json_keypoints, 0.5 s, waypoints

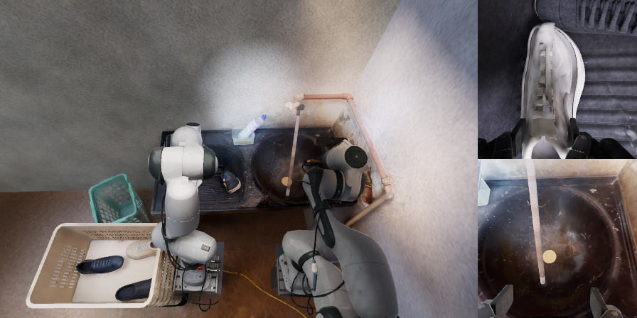R 348 -302 261, 46 0 -89, 0 -100 0, 89. L 423 332 -59, -40 12 -91, -1 -99 -12, 55. Camera -184 33 1157, 52 2 -85, 3 -100 0
{"right": {"points": [292.8, -301.7, 367.6, 347.7, -247.4, 260.8, 347.5, -356.4, 260.9]}, "left": {"points": [471.8, 318.2, 50.1, 422.6, 295.3, -63.3, 423.7, 369.7, -54.1]}}

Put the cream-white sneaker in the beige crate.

{"right": {"points": [292.8, -301.7, 367.6, 347.7, -247.3, 260.8, 347.5, -356.4, 260.9]}, "left": {"points": [464.7, 317.5, 70.9, 415.9, 313.7, -40.1, 416.1, 348.9, -35.7]}}
